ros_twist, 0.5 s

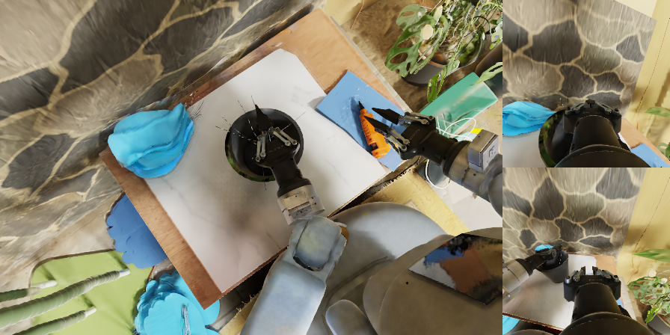R 326 -155 192, 83 24 -51, 26 -97 -3, 21. L 462 27 169, 98 -16 -11, -14 -98 16, 0. Camera 244 174 1008, 14 -9 -99, -53 -85 0

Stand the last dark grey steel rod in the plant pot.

right_twist: {linear: {x: 0.000, y: 0.000, z: 0.000}, angular: {x: 0.00, y: 0.00, z: 0.00}}
right_gripper: {position: 0.022}
left_twist: {linear: {x: 0.001, y: 0.001, z: -0.003}, angular: {x: 0.01, y: 0.00, z: 0.00}}
left_gripper: {position: 0.022}
